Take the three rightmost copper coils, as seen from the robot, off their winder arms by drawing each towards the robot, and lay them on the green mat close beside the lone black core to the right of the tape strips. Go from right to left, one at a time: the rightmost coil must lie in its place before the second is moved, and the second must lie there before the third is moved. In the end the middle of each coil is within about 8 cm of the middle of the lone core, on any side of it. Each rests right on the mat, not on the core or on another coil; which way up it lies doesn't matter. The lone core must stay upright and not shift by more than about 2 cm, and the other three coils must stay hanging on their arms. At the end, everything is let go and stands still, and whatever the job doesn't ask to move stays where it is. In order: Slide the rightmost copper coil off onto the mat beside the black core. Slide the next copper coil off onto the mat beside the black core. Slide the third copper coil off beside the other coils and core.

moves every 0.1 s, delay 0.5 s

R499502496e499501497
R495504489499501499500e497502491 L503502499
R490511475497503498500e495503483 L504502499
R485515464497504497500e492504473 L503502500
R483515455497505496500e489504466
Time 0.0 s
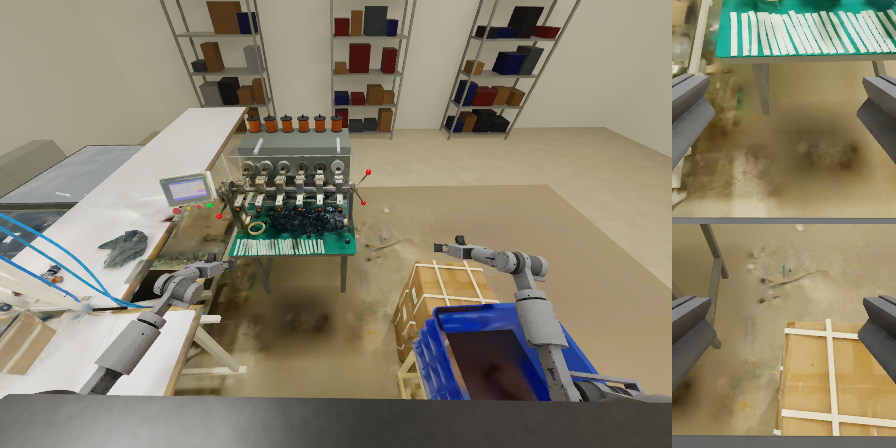C544 R618687410501568573600499500074e620641270 L383701399500568573600501500076e379642259 E500545

R481511448497507497500e487503461
R482504444499509498500e487501457
R482497443501509498500e486498454
R484489446502510499500e485496455
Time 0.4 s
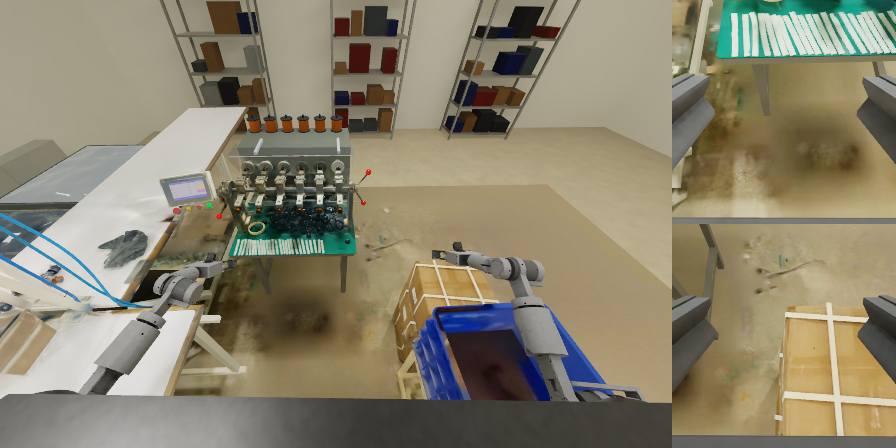C544 R615692401505570571600497497074e618642264 L383701399500568573600501500076e379642259 E500545

R485482450504511500500e485493458
R489477455505511501500e487491460
R491474463506510503500e488491466
R494477469505509503500e490491471
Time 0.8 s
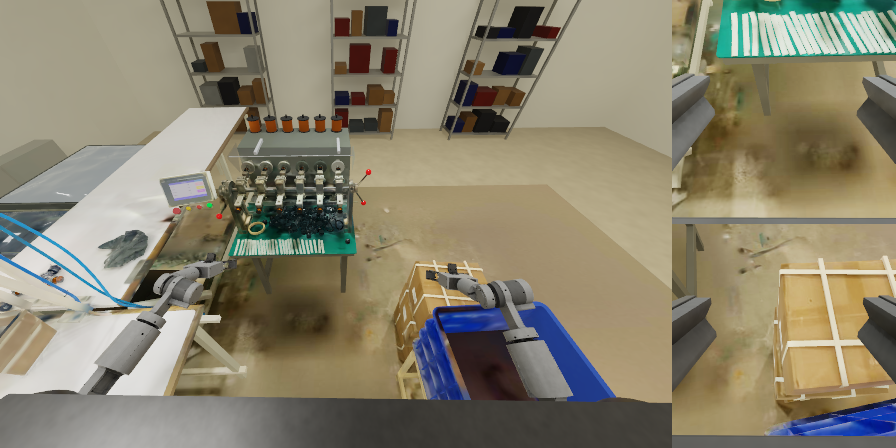C544 R607696378516572567599492485074e613642247 L383701399500568573600501500076e379642259 E500545

R497481479504507502500e492493480
R499488489503504502500e496496489
R500494497e499499496
R500497501
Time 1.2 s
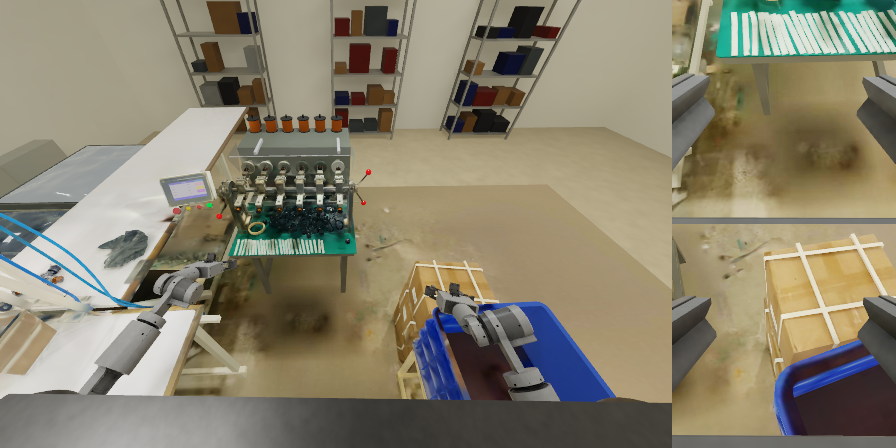C544 R601688357526569567595495468074e607639229 L383701399500569573600500500076e379642259 E500545

R500498503
R499498503
R499498503
R500498503
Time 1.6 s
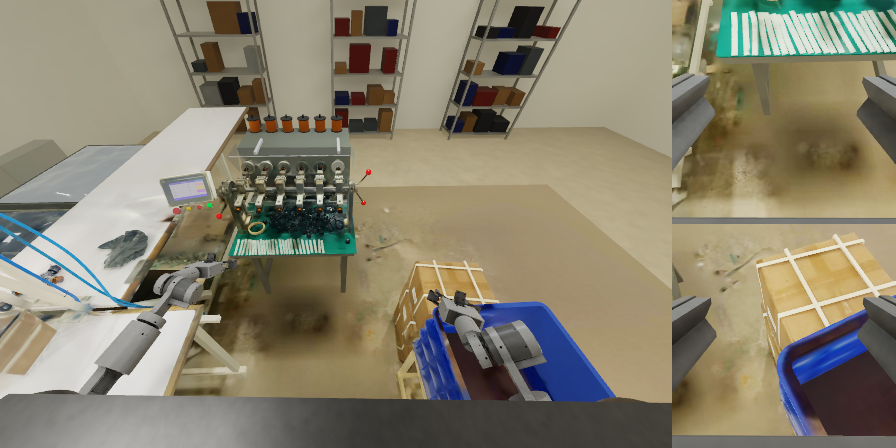C544 R600682348530567568592499460074e604637221 L383701399500569573600501500076e379642259 E500545

R500498502
hold
B505501505
B510502509
B515503512
B518503513
B520504514
B520504514
B520505514
B520505514
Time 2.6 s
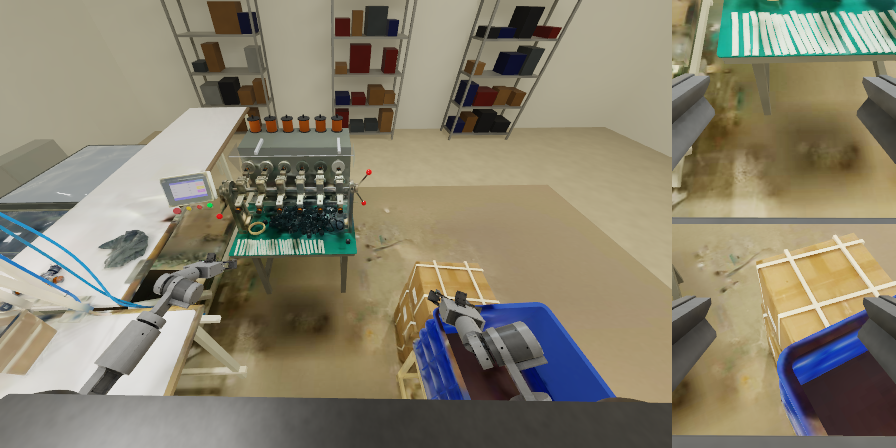C544 R599682349530566568592499460074e603637222 L382701399500569573600500500076e379642260 E500545

B520505514
B519504515
B519504515
B519504515
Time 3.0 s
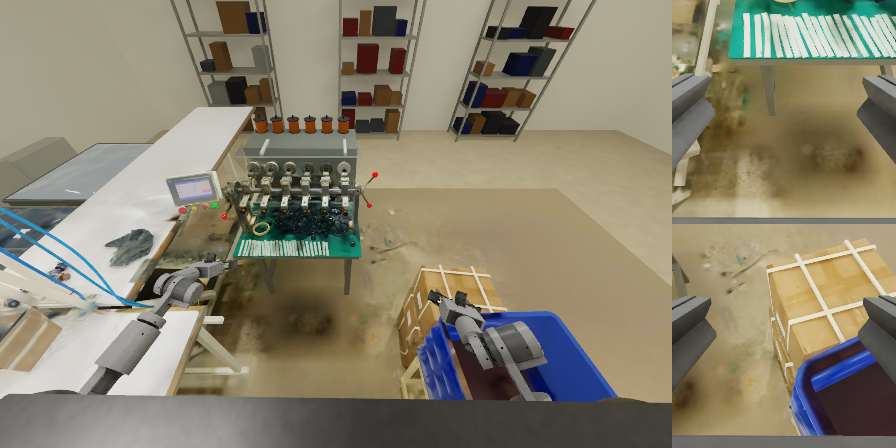C545 R597685347531566568591499459074e600640219 L381705400500569573600500499076e376645260 E500545

B520504514
B520505514
B520505515
B520505515
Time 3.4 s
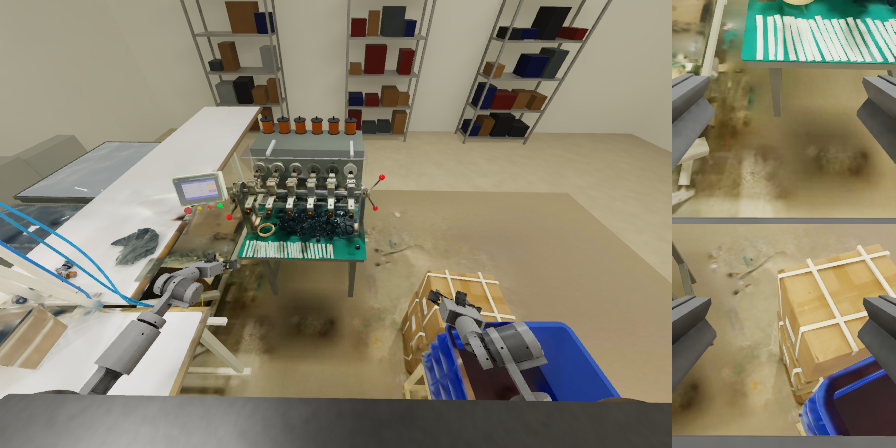C545 R596685346530566568592499460074e601640219 L379705396499569573600500500076e377646256 E500545

B520504515
B520504515
B520504515
B520504515
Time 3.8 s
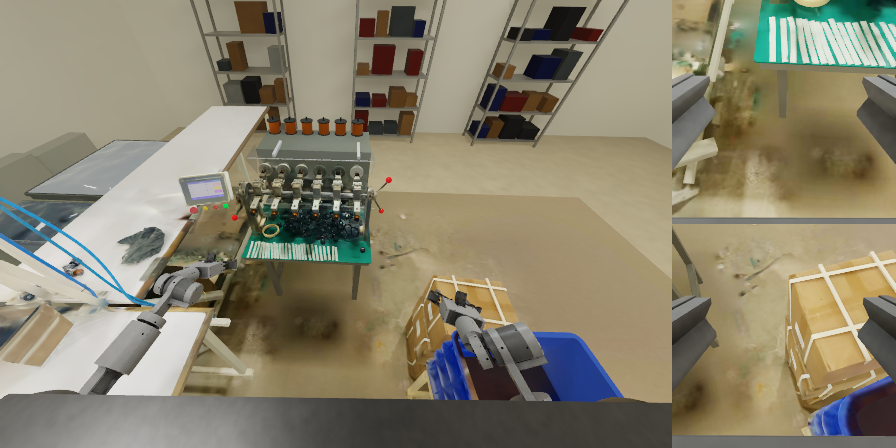C544 R598682349531566568591499459074e601637221 L381702402500569573600500499076e377643262 E500545

B520504514
B520504514
B520505514
B520505515
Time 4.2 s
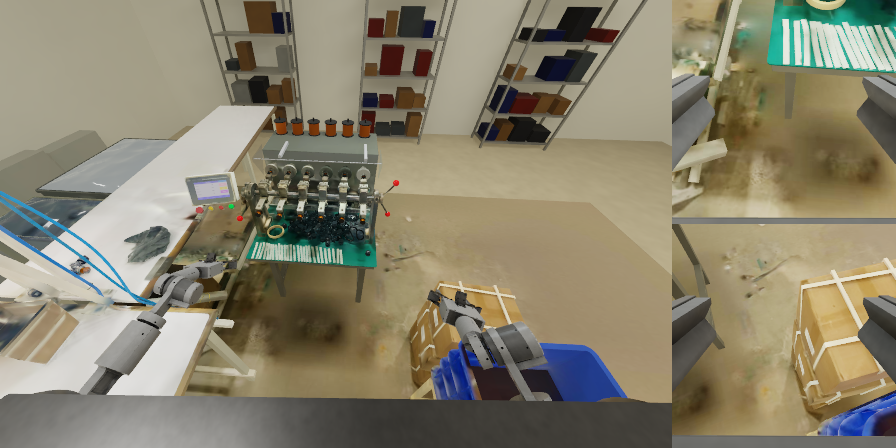C545 R598684346530566568592499460074e602639219 L382704397500569573600500500076e378645258 E500545

B520505515
B519504515
B519504515
B519504514
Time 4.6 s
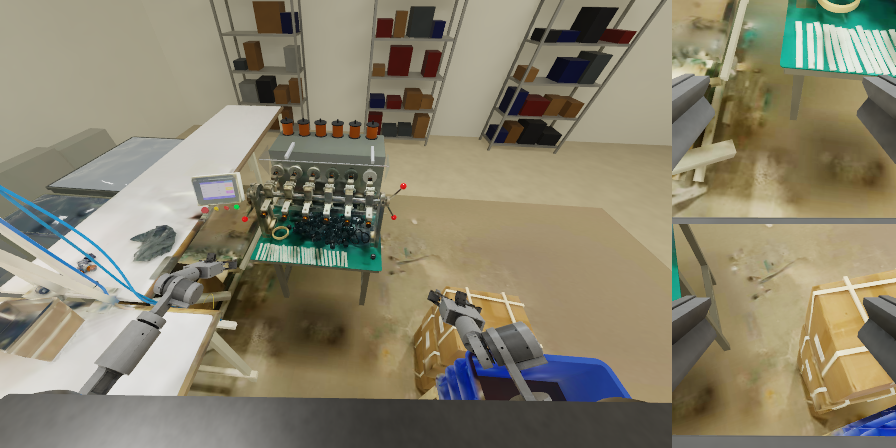C544 R596680347531566568592499460074e600635219 L379700398500569573600500500076e376641258 E500545

B520504514
B520504514
B520504515
B520504515
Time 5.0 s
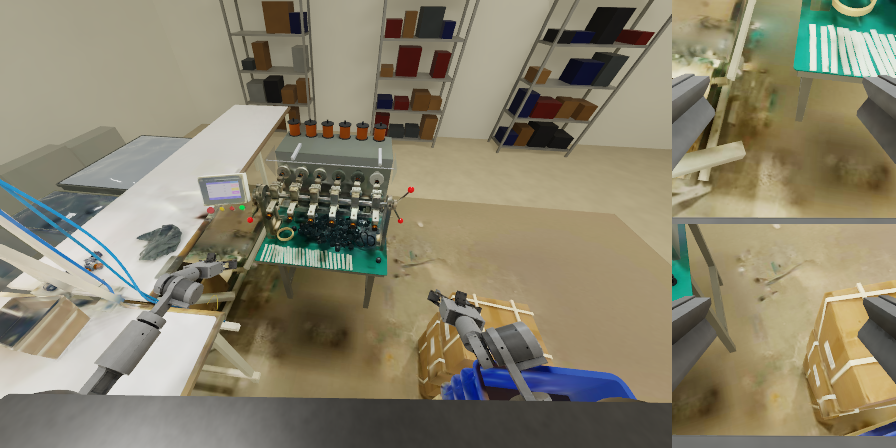C543 R592680348532566568591499458074e594635220 L376700403501569573600500498076e370641263 E500545

B520504515
B520504515
B520504515
B520505515
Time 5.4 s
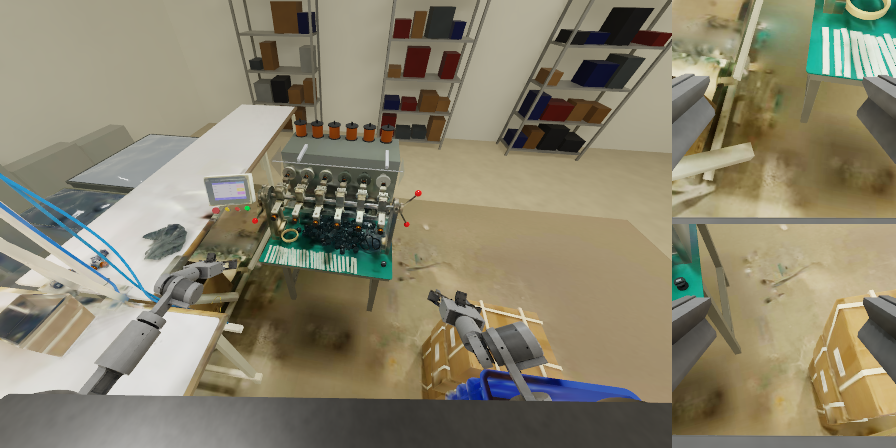C545 R594683347530566568592499460074e598638220 L377703399500569573600500500076e373644259 E500545

B520505514
B520504514
B520504514
B520504514
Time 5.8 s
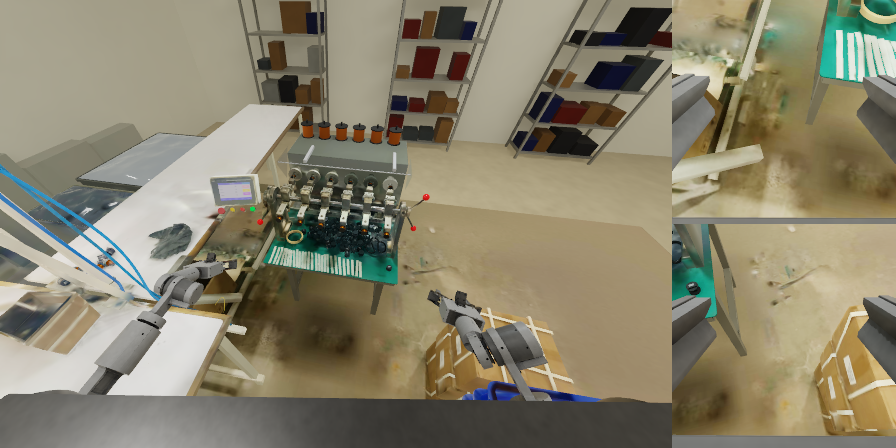C544 R598683348530566568592499460074e604638221 L381703398499569573600500500076e379644258 E500545

B520504515
B520504515
B520504515
B520504515
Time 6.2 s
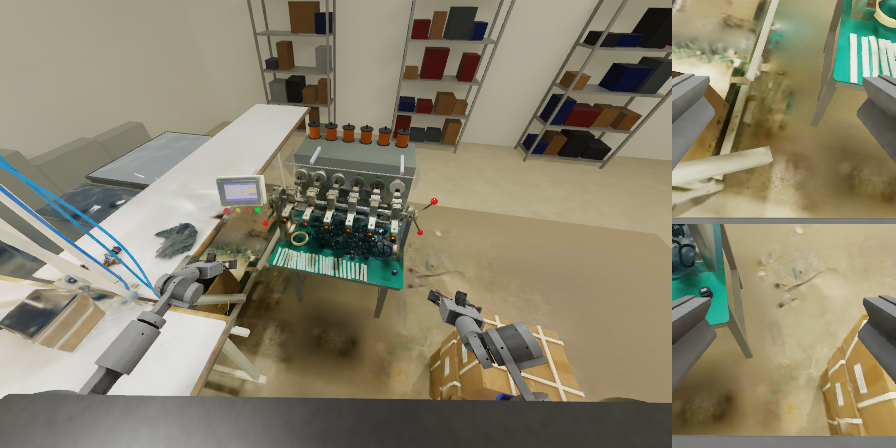C544 R597681349530566569592499461074e603636222 L380701398499569573600500501076e378642259 E500545

B520504514
B520504514
B520504515
B520504515
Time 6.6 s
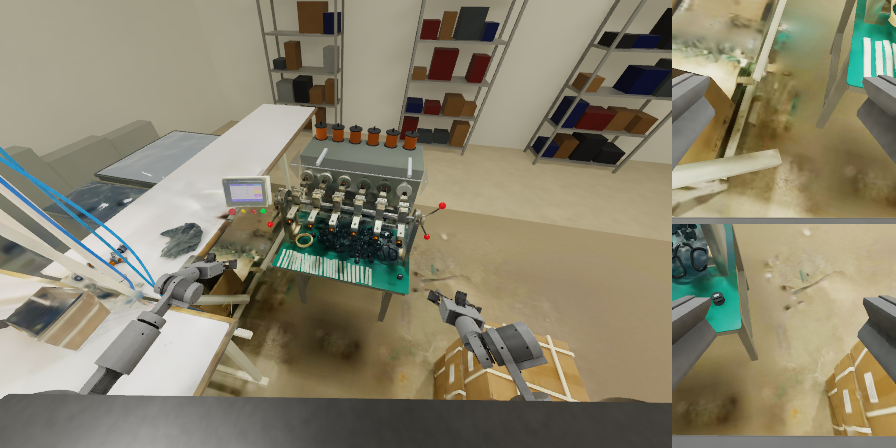C545 R597683346530566568592499460074e601638218 L380703397500569573600500500076e376644257 E500545

B520504515
B520504515
B520504515
B520504514
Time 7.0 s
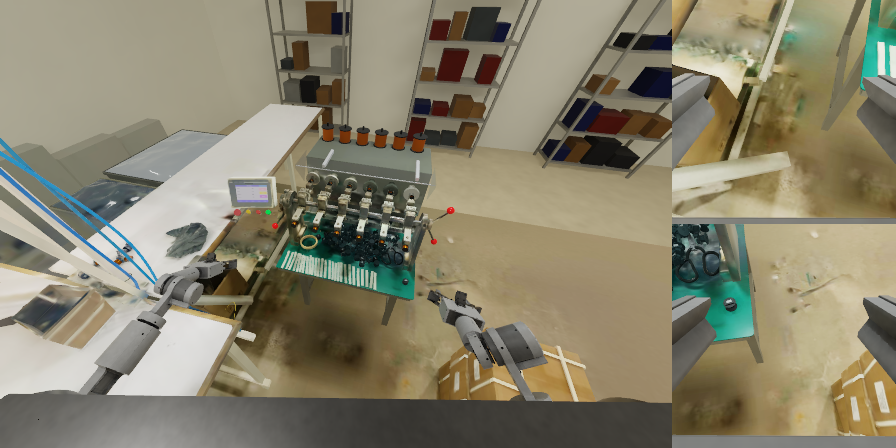C544 R598681349530566569592499461074e603636222 L381701398499569573600500501076e379642258 E500545

B520504514
B520504514
B520504515
B520504515
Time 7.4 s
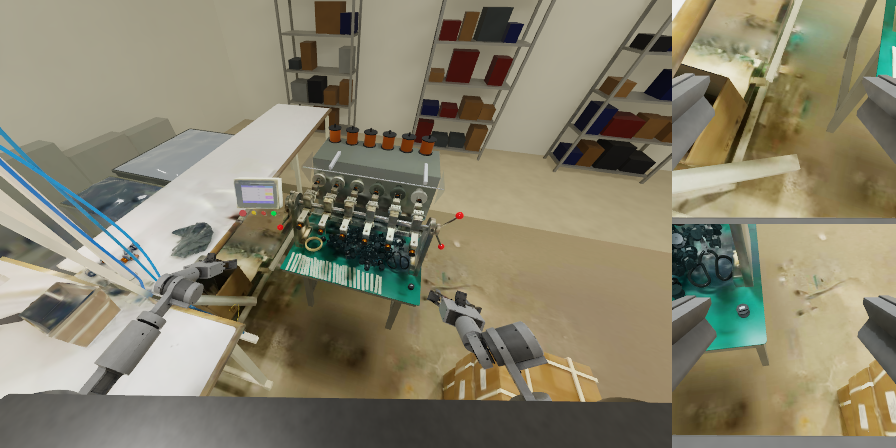C544 R597682346530566568592499460074e602637219 L380702396500569573600500500076e377643257 E500545

B520504515
B520504515
B520504515
B520504515
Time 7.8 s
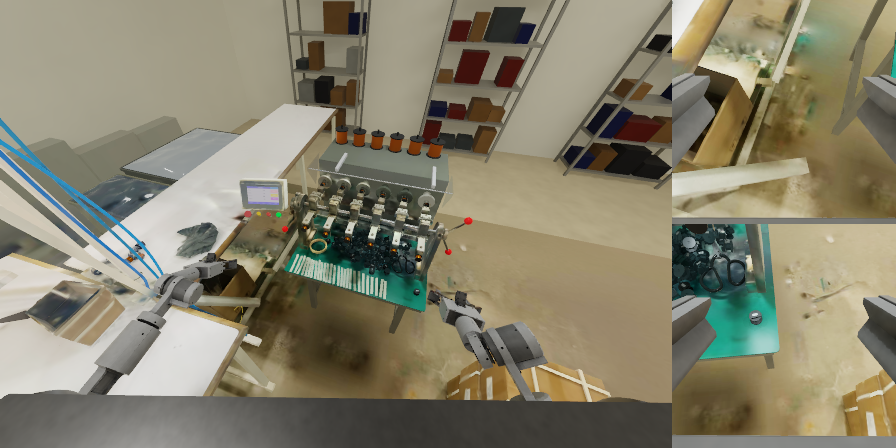C545 R600682347531566568591499459074e603637220 L383702400500569573600500499076e379643260 E500545

B520504514
B520504514
B520504515
B520504515
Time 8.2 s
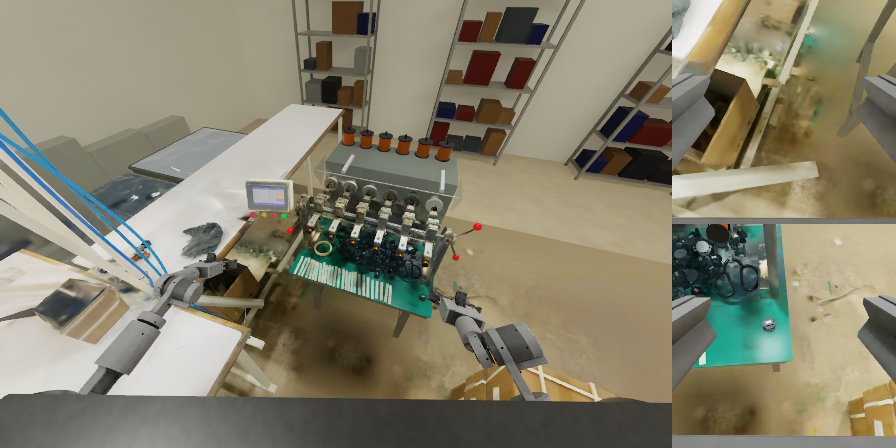C545 R599683348530566568592499460074e604638220 L382703398500569573600500500076e380644258 E500545

B520504515
B520504515
B515503510
B510502507
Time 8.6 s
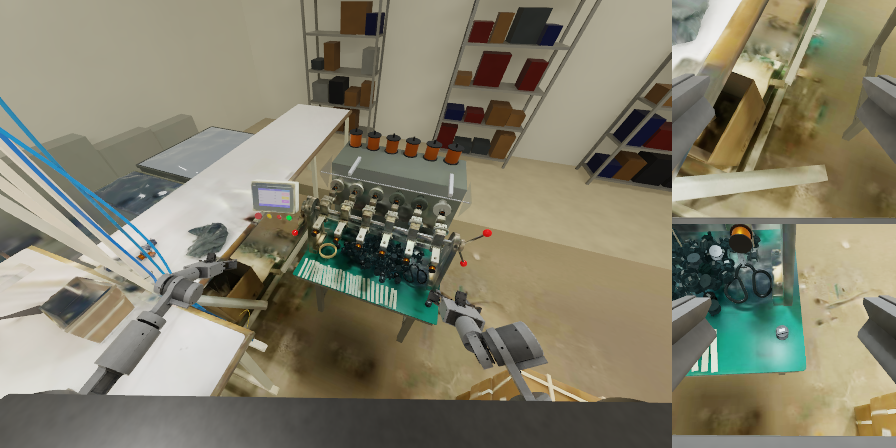C544 R597683349530566568592499460074e602638222 L380703399499569573600500500076e377644259 E500545

B506501504
hold
hold
hold
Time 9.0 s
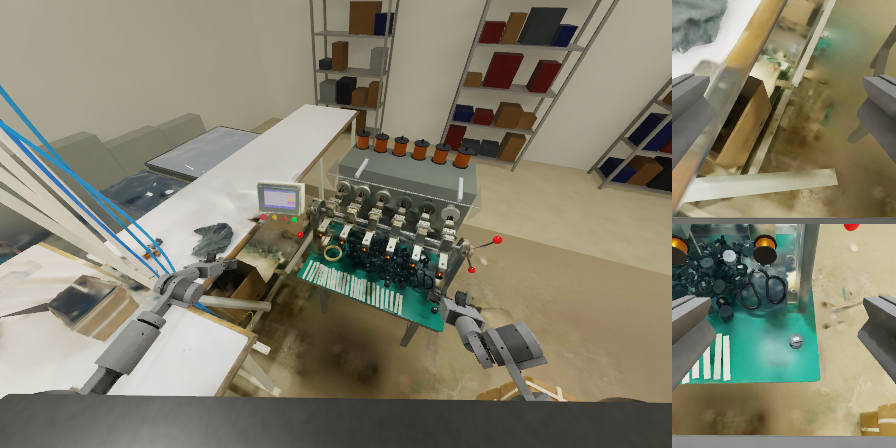C545 R597679344531566568591499459074e600634215 L380699396500569573600500499076e376640256 E500545

hold
hold
R501506506e500502506
R504521523498499499500e505508523
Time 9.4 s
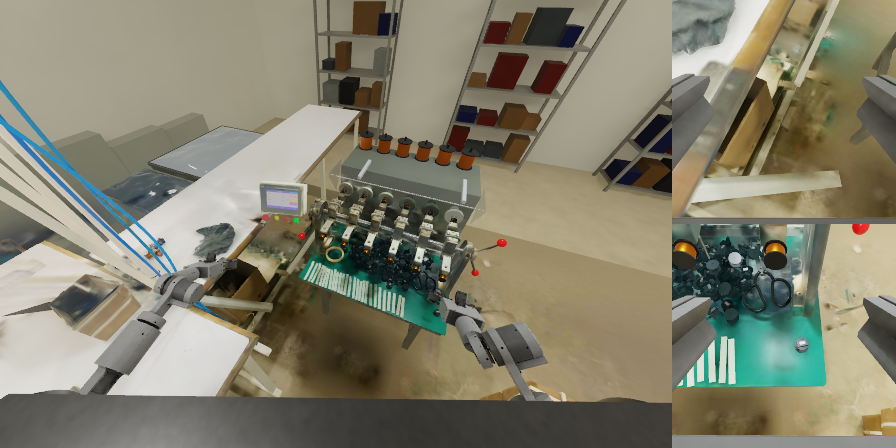C544 R601681347531566568591499459074e604636221 L385701401501569573600500499076e380642261 E500545

R508534542497498499500e510514543
R515538556497498501500e514514555
R520533558497500502500e513511557
R519524551498501502500e510506551
R512513535499501502500e506503534
R504502515e502501514
R501501503
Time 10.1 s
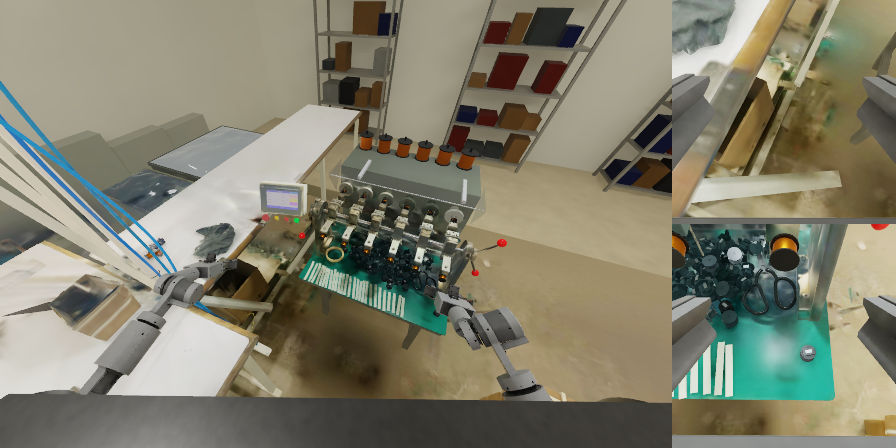C544 R604694363529569566592498461074e607640234 L385701401501569573600500499076e380642261 E500545

hold
hold
hold
hold
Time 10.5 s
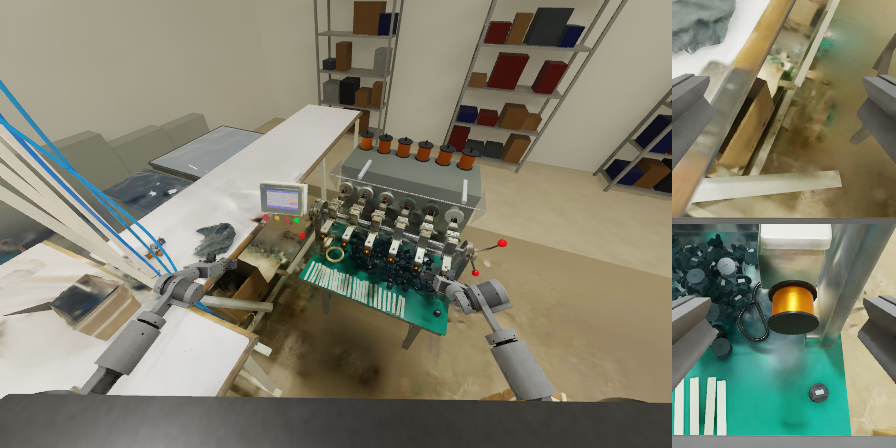C544 R611700378529571565591500459074e611642250 L385701401501569573600500499076e380642261 E500545

R501501499500500500495
R501502498500500500495
R501501498500500500491
R500500499500500500491
R500501499500500500491
R500500500500500500491
R501500500500500500491
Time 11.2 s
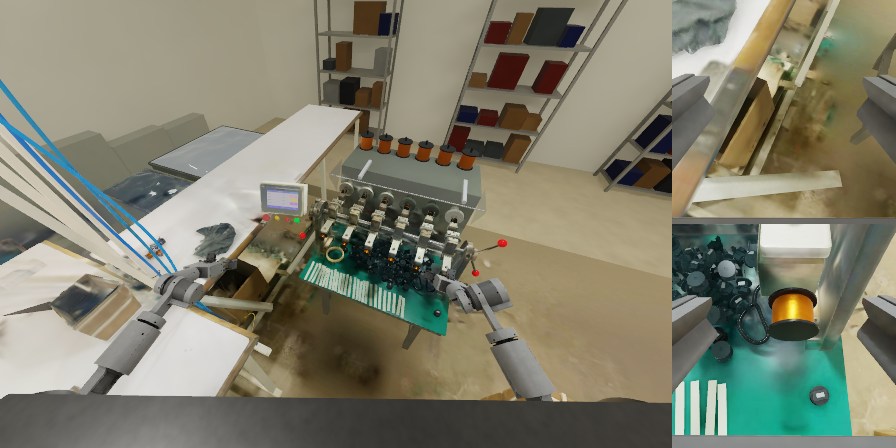C544 R611700378529571564591500459070e611642250 L385701401501569573600500499076e380642261 E500545

R500500500500500500491
R500500500500500500491
R500500500500500500491
R500501500500500500491
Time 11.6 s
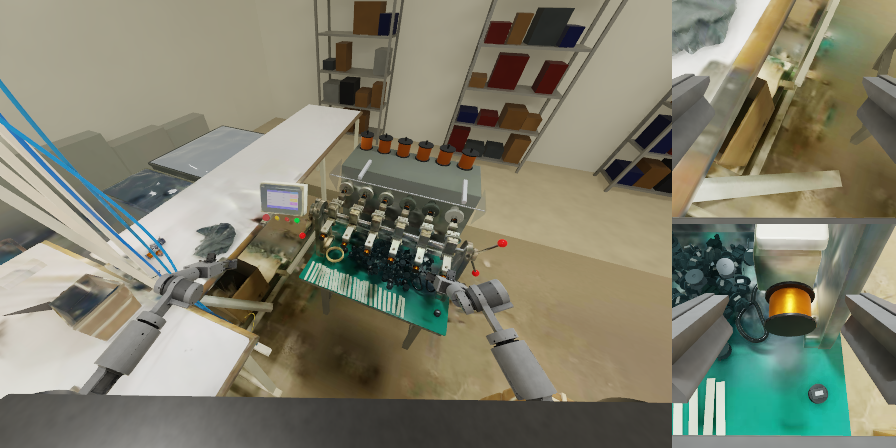C544 R611701377529571564591500459057e611642250 L385701401501569573600500499076e380642261 E500545

R500500500500500500491
R500500500500500500491
R500500500500500500491
R500500500500500500491
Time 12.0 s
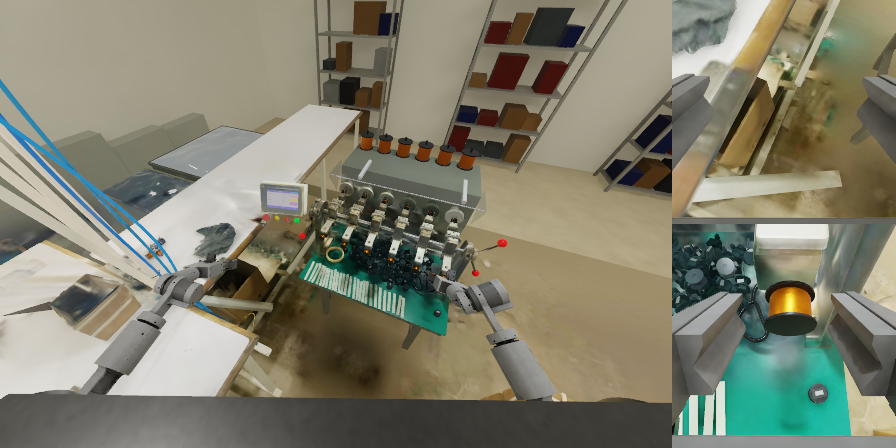C544 R611701377529571564591500459043e611642250 L385701401501569573600500499076e380642261 E500545

R500500500500500500491
R500500500500500500491
R500500500500500500495
R495501489500500500495e498500490
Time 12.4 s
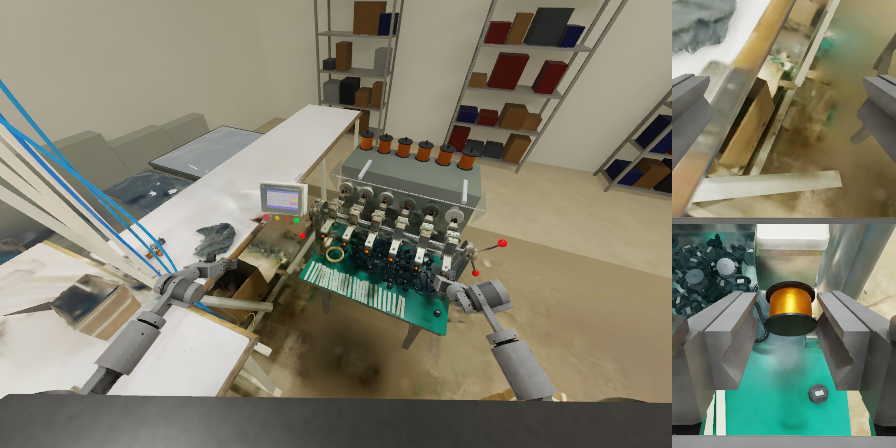C544 R611701377529571564591500459029e611642250 L385701401501569573600500499076e380642261 E500545

R487500469500500500495e494498471
R485500464500500500506e493497467
R494501480e497498482
R500500495
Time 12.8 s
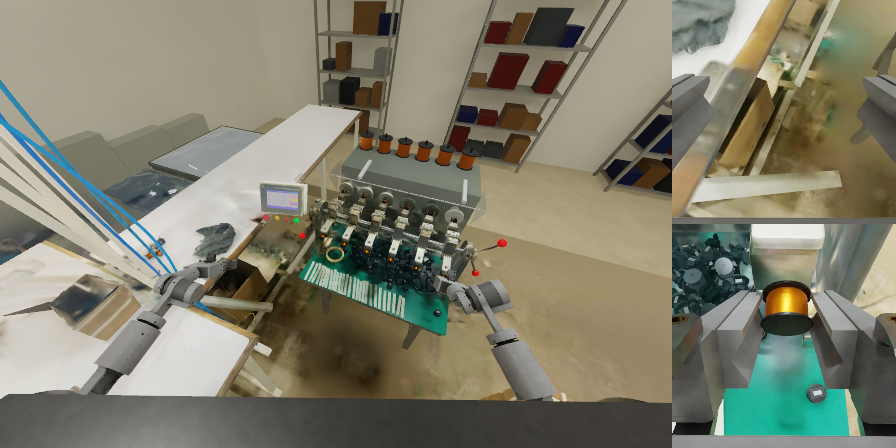C544 R611701377529571564591499459026e611642248 L385701401501569573600500499076e380642261 E500545

hold
hold
hold
R501504500e501500501
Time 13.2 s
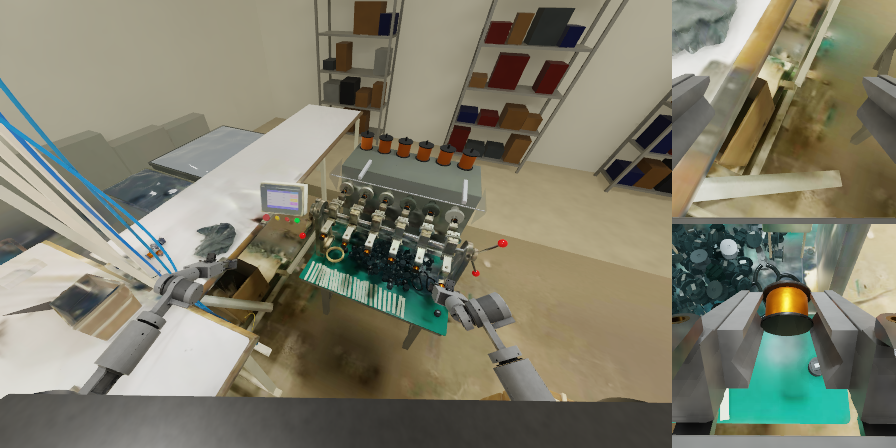C544 R606701367529571564591500460026e609641241 L385701401501569573600500499076e380642261 E500545

R504515501500501499500e503500502
R508529501501502499500e504501503
R512541500502502498500e505501503
R513550497502502498500e506501504
R513556493e507501506
R512559488e507501506
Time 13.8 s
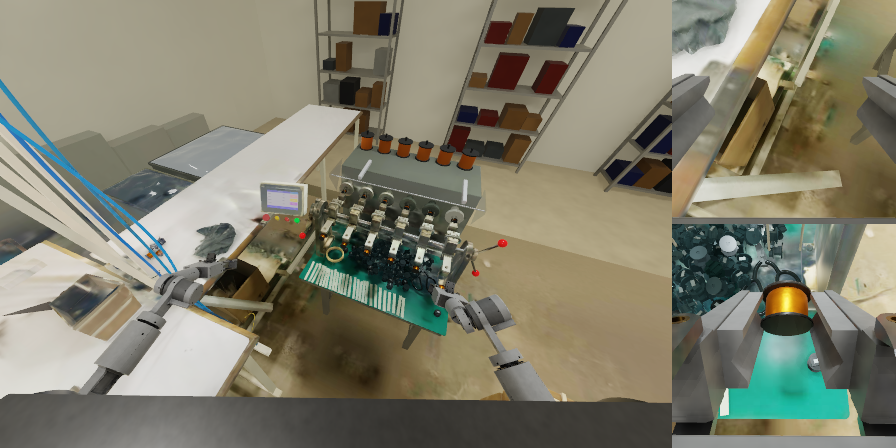C544 R607704366530571564591499458026e610641240 L385701401501569573600500499076e380642261 E500545

R511558483500498499500e507501505
R511555479498496499500e507501504
R509548478497497501500e506500504
R506536482498498501500e505500503
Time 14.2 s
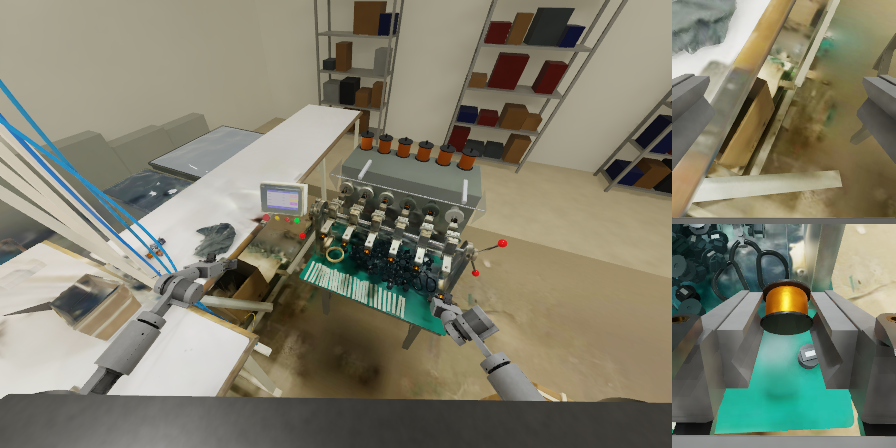C544 R612725365533569565589500455026e612642241 L385701401501569573600500499076e380642261 E500545

R505522487e503500501
R502507495e501500499
hold
hold
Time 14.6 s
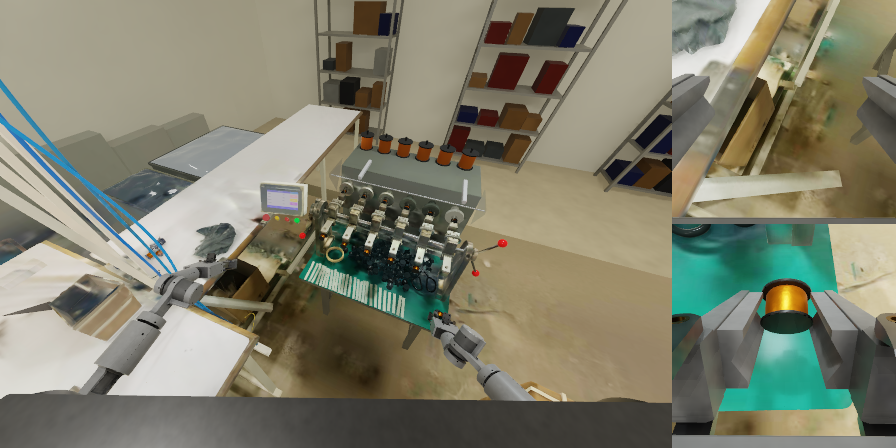C544 R616748356530570564591499458026e615642243 L385701401501569573600500499076e380642261 E500545

hold
hold
R500502500
R500504501
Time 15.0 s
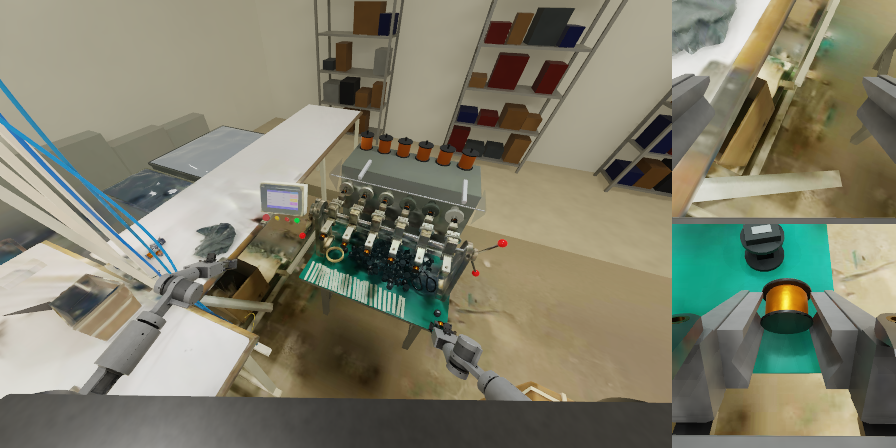C544 R617754352530571564591499459026e615642244 L385701401501569573600500499076e380642261 E500545

R500504501
R500504500
R500503500
hold
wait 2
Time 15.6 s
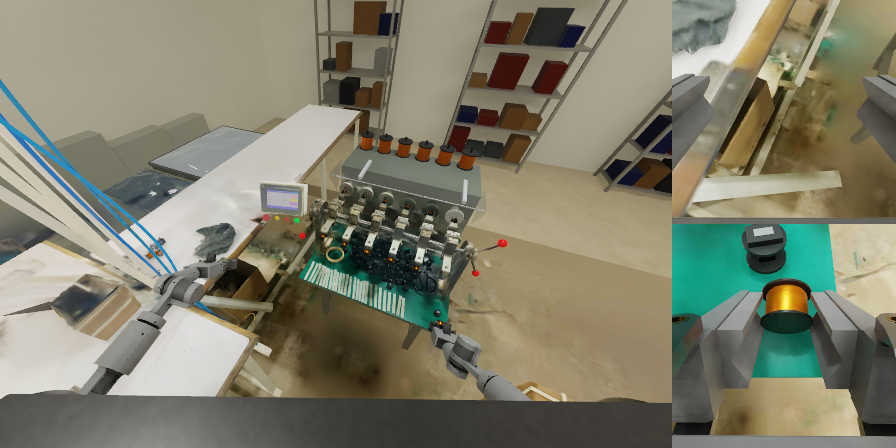C544 R618754353530571564591499459026e615642244 L385701401501569573600500499076e380642261 E500545

hold
R499500500500499501523
R499500500500500501523
R500500500500500500516
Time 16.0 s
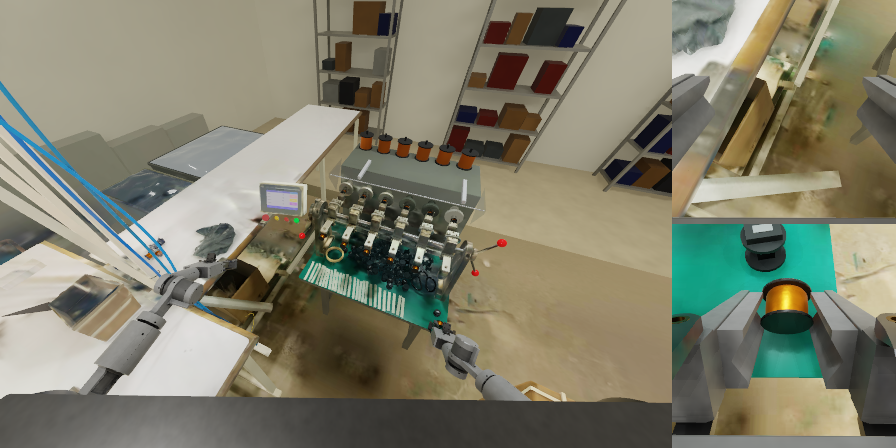C544 R617755353530570564591499460026e615642245 L385701401501569573600500499076e380642261 E500545

hold
R499494499
R498489498
R499488497
R499488496
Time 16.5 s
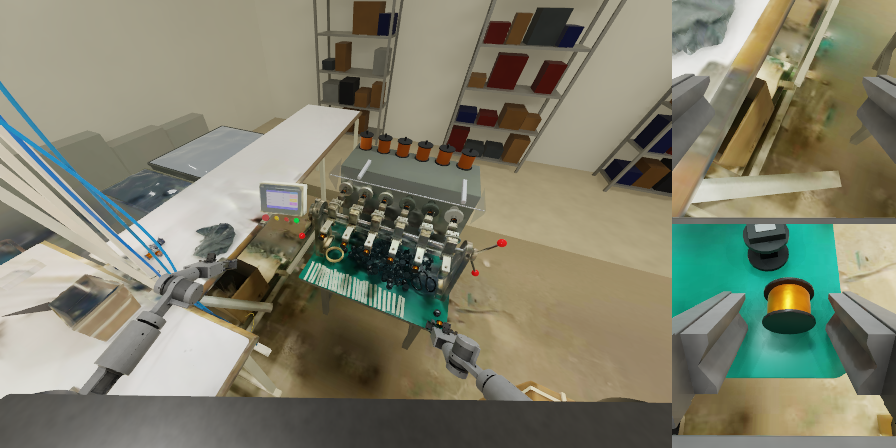C544 R617755353529571565591500460047e615642245 L385701401501569573600500499076e380642261 E500545

R499488496
R499488496
R500494498
R500499499
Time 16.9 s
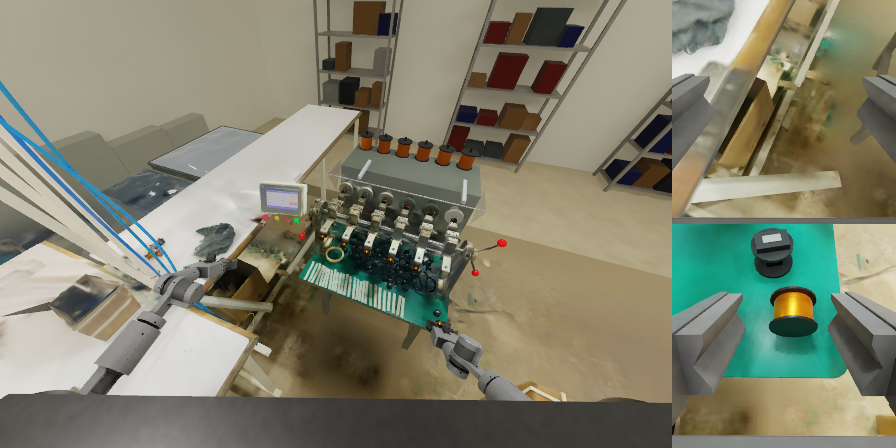C544 R616752353528571565592499460047e616642243 L385701401501569573600500499076e380642261 E500545

hold
hold
R496494505e498500502
R485477519501501499500e491502507
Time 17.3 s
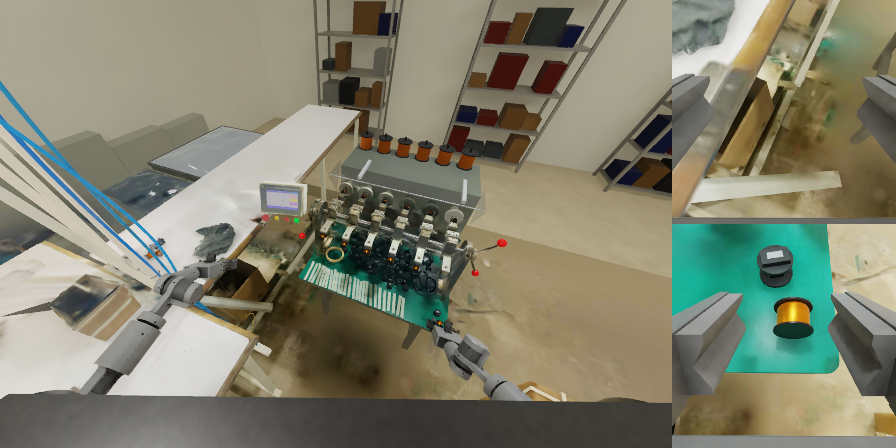C544 R615747352528571565592500460047e617641239 L385701401501569573600500499076e380642261 E500545

R472456534503502498500e482503513
R458437543503501499500e474503518
R452427540502501499500e470502521
R451423533501501501500e468501523
R452426523499500502500e468499522
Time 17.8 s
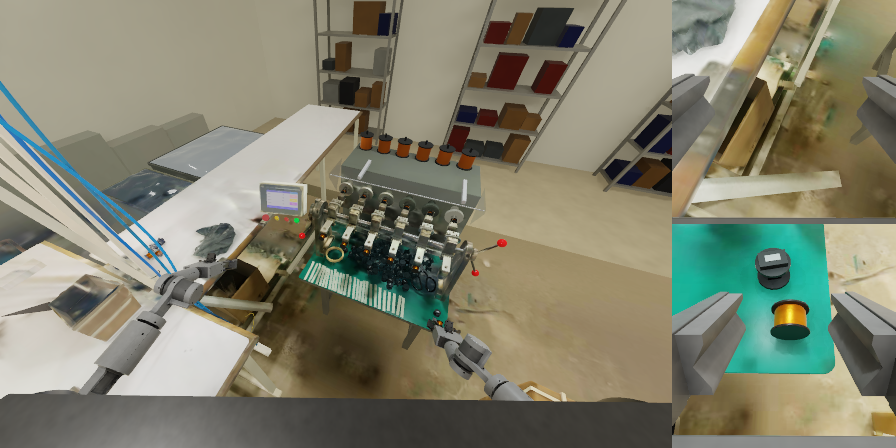C544 R615743354530571564591498459047e615641240 L385701401501569573600500499076e380642261 E500545

R457435513498499503500e471498519
R465450507498498503500e477497515
R479470503e486498509
R492489501e494499504
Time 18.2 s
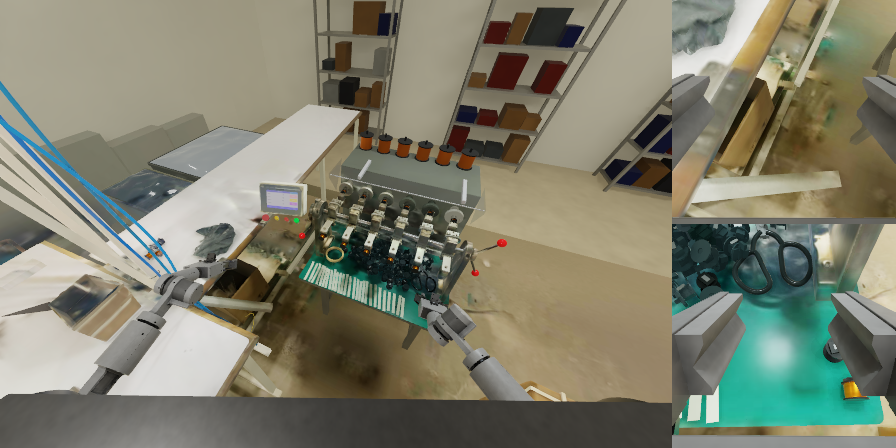C544 R596714371532568566591497458047e605642248 L385701401501569573600500499076e380642261 E500545

R498498500
hold
hold
hold
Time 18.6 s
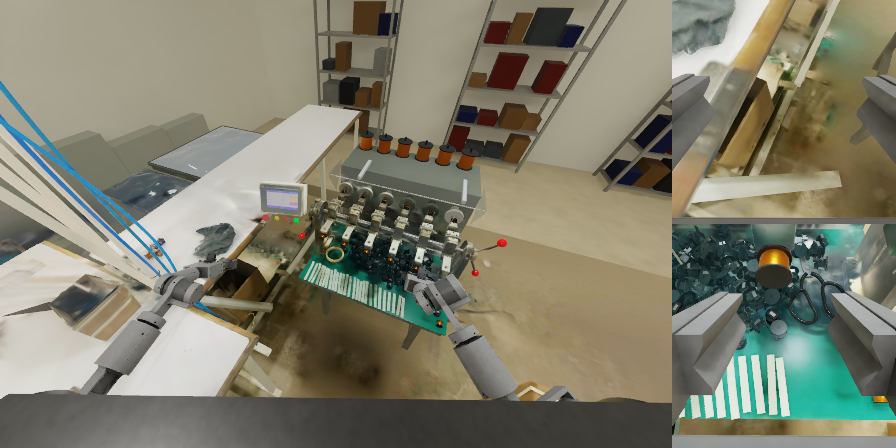C544 R583693376529570565592499460047e596641254 L385701401501569573600500499076e380642261 E500545

R502506508e502500507
R509519526e506500522
R515527539e509499532
R514520533e507499527
R506507516e503499513
R501501504
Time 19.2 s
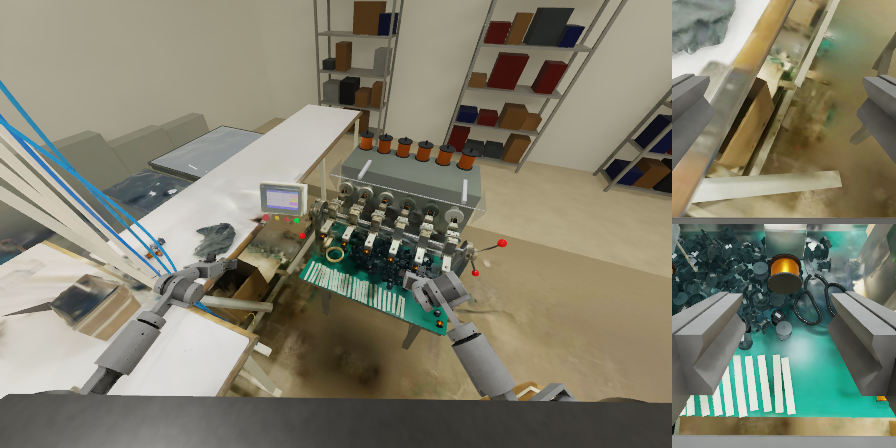C544 R581693376529571564592499460047e595641257 L385701401501569573600500499076e380642261 E500545

hold
hold
hold
R499500501500500501495
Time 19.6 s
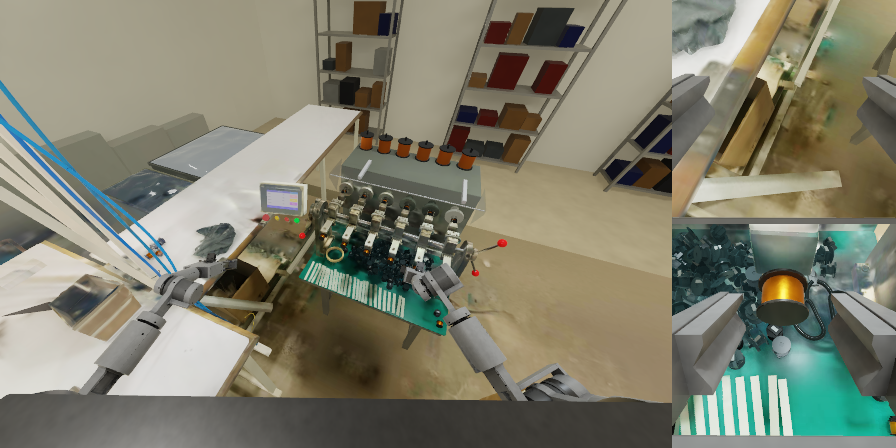C544 R587701388529571564592498460047e598641264 L385701401501569573600500499076e380642261 E500545

R498499502500500501495
R499499501500500500491
R499500500500500500491
R500500500499500500491
R500500500500500500491e504500504
R500500500500500500491
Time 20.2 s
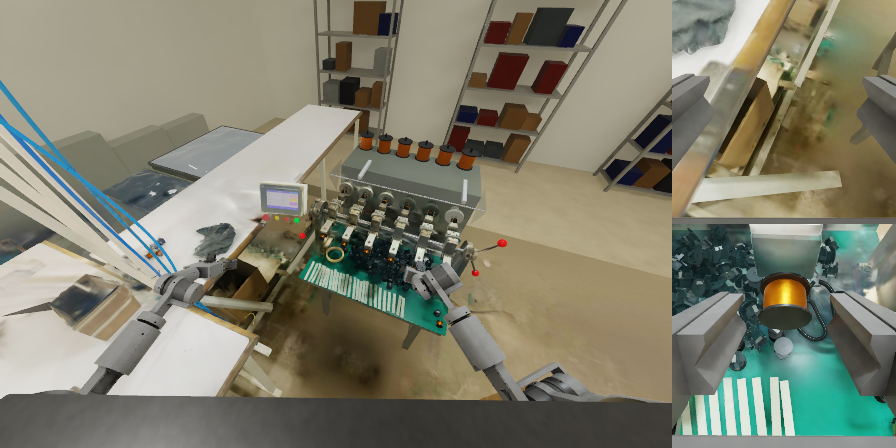C544 R586701388528571564592499460042e598641265 L385701401501569573600500499076e380642261 E500545

R500500500499500500491
R499500500500500500491
R500500500500500500495
R495501489500500500495e499501491
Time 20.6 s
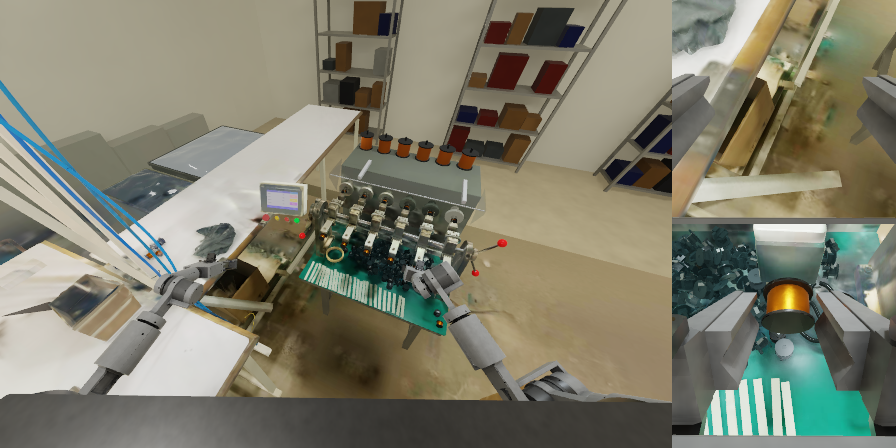C544 R586701388529571564592500460031e598641266 L385701401501569573600500499076e380642261 E500545

R488501468500500500495e495502473
R486499465500500500506e494502470
R493500482e497501485
R498501495
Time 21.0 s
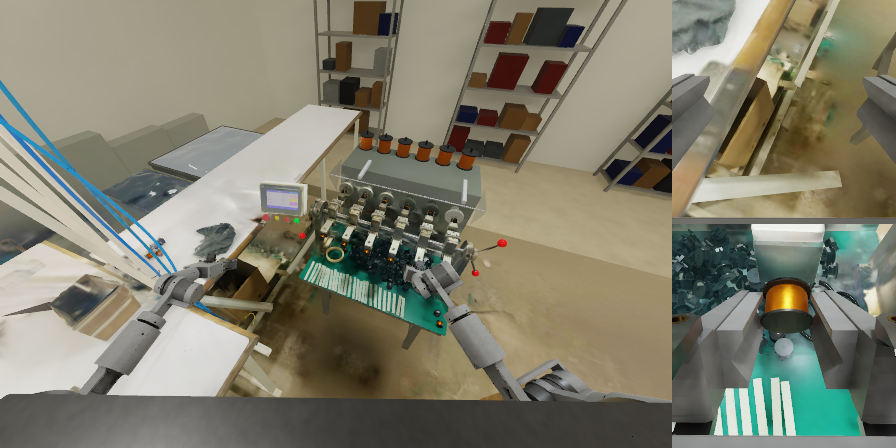C544 R587701388529571564591499460026e598641265 L385701401501569573600500499076e380642261 E500545

hold
hold
hold
R501504501e502500501
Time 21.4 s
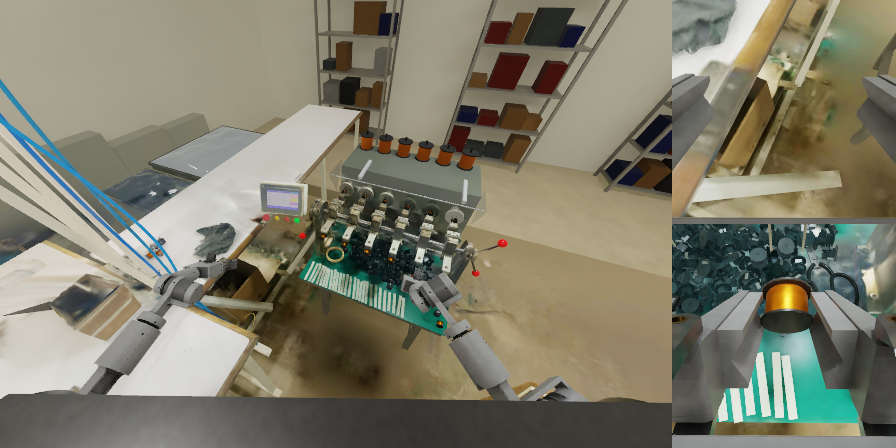C544 R582701378529571564592499460026e596642258 L385701401501569573600500499076e380642261 E500545

R504515504501500499500e504501503
R507529507e507501506
R512542508502500499500e510501509
R517551506502500498500e512501510
R521558503e512501512
R525560499e513501513
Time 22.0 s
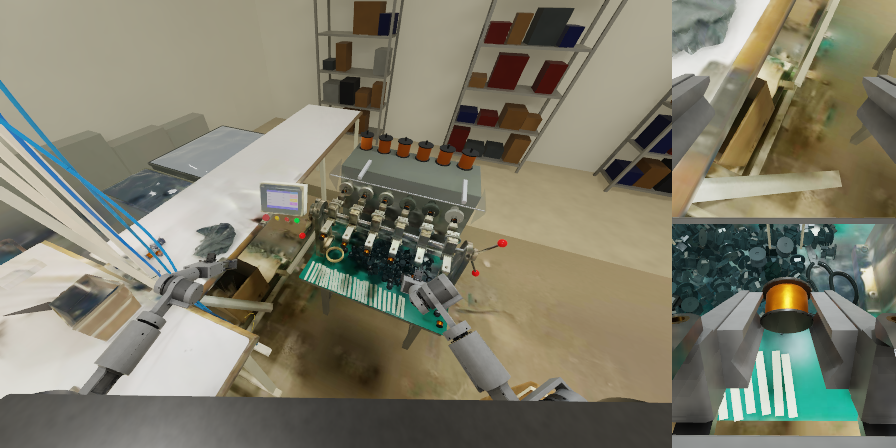C544 R582703378529571564591500459026e597642258 L385701401501569573600500499076e380642261 E500545

R528560493e514500512
R530555490499499501500e513500510
R529547488498499501500e512500508
R523535488498499501500e509500507
